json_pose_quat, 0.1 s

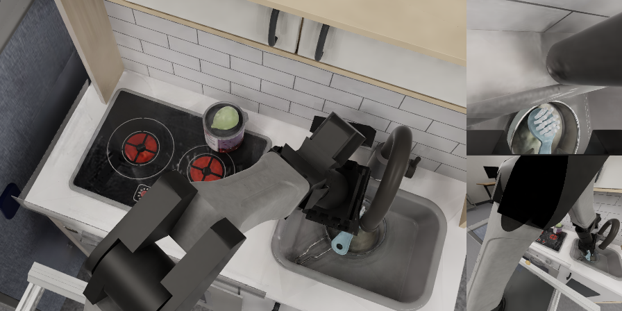R 404 -269 -25, 27 -51 -82, -14 -86 49, 27. Camera 109 -189 842, 37 14 -92, 35 -94 0
{"arm": {"position": [0.404, -0.269, -0.025], "rotation": [0.260, 0.953, -0.031, 0.150], "gripper": 0.027}}

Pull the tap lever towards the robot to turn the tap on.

{"arm": {"position": [0.399, -0.262, -0.008], "rotation": [0.279, 0.948, -0.029, 0.150]}}
